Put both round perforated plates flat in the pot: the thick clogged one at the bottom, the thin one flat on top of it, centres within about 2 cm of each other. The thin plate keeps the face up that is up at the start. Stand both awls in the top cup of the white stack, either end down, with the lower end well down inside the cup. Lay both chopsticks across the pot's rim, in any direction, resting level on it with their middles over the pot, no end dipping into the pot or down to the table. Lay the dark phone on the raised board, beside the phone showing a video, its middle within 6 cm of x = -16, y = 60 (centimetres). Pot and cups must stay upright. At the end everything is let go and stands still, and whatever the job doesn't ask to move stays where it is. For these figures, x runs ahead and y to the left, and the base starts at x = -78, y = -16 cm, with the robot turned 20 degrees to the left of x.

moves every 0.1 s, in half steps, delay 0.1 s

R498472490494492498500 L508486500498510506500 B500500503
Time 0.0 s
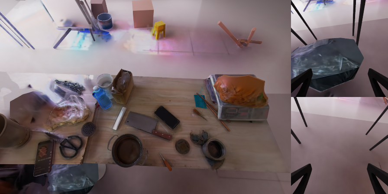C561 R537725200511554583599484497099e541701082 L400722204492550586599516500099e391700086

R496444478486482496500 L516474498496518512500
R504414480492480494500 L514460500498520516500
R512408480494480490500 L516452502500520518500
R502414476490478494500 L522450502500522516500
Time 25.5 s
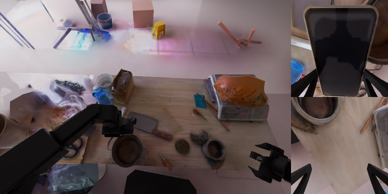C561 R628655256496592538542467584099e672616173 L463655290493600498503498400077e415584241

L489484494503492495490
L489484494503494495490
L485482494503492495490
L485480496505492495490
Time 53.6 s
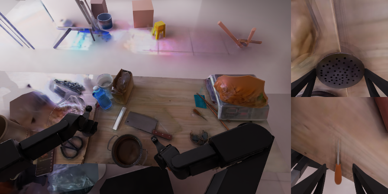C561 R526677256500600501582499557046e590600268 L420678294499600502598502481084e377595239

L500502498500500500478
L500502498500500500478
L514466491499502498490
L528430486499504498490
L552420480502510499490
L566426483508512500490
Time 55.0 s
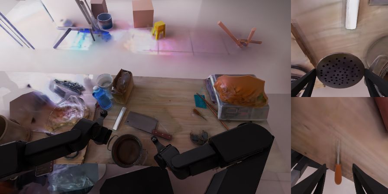C561 R526677256500600501582499557046e590600268 L447662280499600501595501467084e387586244

L574472466502514500490
L574474466504516499490
L572476466504516499490
L570480463502516500490
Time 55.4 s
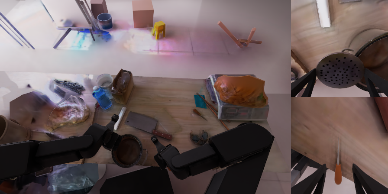C561 R526677256500600501582499557046e590600268 L460659274499600501592501460084e395584249

L570482465502516500490
L547484476502512499490e531502516
L535486482502508499490e522506511
L533492483500506498490
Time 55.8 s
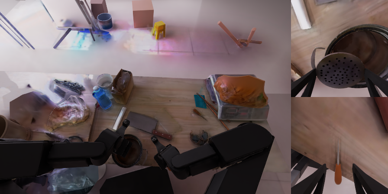C561 R526677256500600501582499557046e590600268 L470657270499600502589502454084e403584253

L537496476498508500490
L534494479500508500490
L525494481500506500490
L520494484
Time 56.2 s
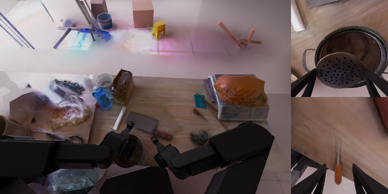C561 R526677256500600501582499557046e590600268 L475657267499600503588502452084e407585254

L518496484498506500490
L520496486498506500490
L518496486
L520494486500506500490
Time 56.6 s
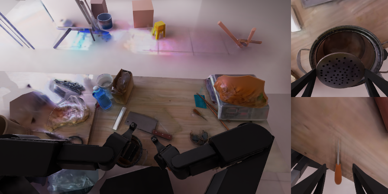C561 R526677256500600501582499557046e590600268 L478657266499600503587502451084e409585255

L513494489
L506496493
L503496495
L503496495
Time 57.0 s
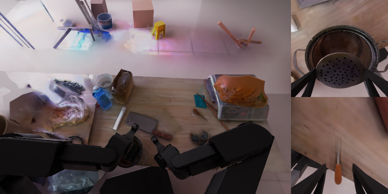C561 R526677256500600501582499557046e590600268 L479657265499600502586502449084e411585256

L503494495
L503494495
L503494497
L503496497
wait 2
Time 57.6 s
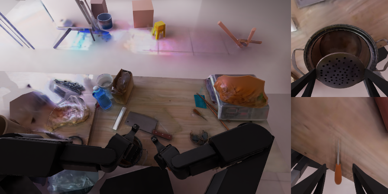C561 R526677256500600501582499557046e590600268 L480657264499600502586502449084e411585256

hold
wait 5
L500528502499498498490
L500558502497498497490
L495556497492498500490
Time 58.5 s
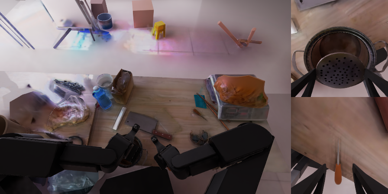C561 R526677256500600501582499557046e590600268 L481657265501600504586501448084e411586256

L491558496493498502490
L495548505
L495554503
L494544499e500542508
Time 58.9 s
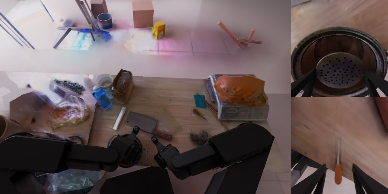C561 R526677256500600501582499557046e590600268 L480666264502600502586500448084e411592258

L497534503e501534506
L500532502
L497532503
L497532505
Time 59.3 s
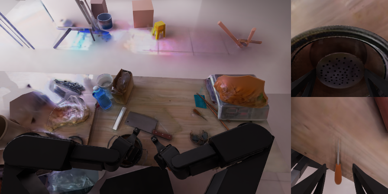C561 R526677256500600501582499557046e590600268 L481671264502600501585499448084e411597259

L495530505
L495530503
L495530503
L497528503
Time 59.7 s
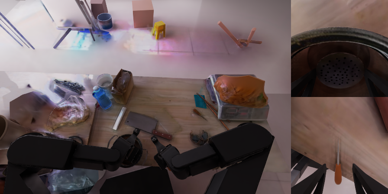C561 R526677256500600501582499557046e590600268 L480674264501600501585499448084e412599260

L497522503
L497516503
L495514505
L497514505
L495514505
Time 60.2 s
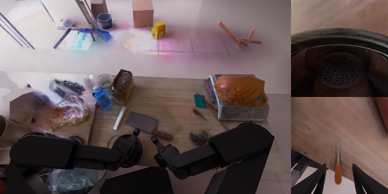C561 R526677256500600501582499557046e590600268 L480676264501600501586500448084e412601260

L498510501
L498504501
hold
hold
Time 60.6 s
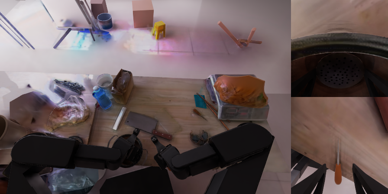C561 R526677256500600501582499557046e590600268 L480677264501600501586500449084e412602260

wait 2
L500500500500500500514
L500500500500500500509
L500500500500500500507
hold
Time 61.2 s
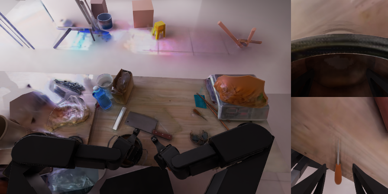C561 R526677256500600501582499557046e590600268 L480677264501600501586500449092e412601260

L500454500
L500408500
L490376506506500493500
L476376507511502488500
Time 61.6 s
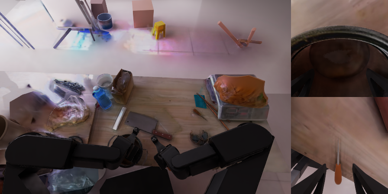C561 R526677256500600501582499557046e590600268 L480668264500600499586499449092e410597258

L435406497509500481500
L414418498510500476500
L399422494509498471500
L400422495511498472500
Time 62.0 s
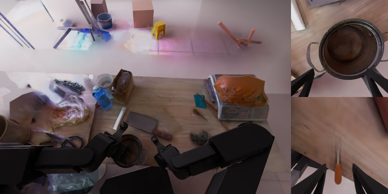C561 R526677256500600501582499557046e590600268 L469651266514599505585491449092e391588247

L402420495513500472500
L405422494513500472500
L404422496513496472500
L404422498513496472500
